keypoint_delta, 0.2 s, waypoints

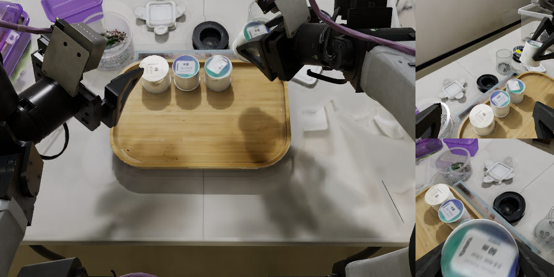R 72 548 383, -69 57 45, 64 17 75, 48. L -128 477 307, 59 27 76, 77 9 -63, 75. Camera 704, 0 93 37, 100 0 0

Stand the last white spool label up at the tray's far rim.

R500520511540552473507529467 L500499499502500499495499503
